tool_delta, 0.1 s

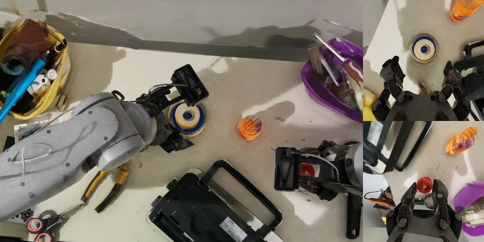R 227 834 74, -37 93 2, 9 1 100, 39. L -15 878 179, 39 89 25, 54 0 -84, 102. Camera 925, 0 98 20, 100 0 0

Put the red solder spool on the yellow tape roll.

R531513492499501500461 L480503476500509500501
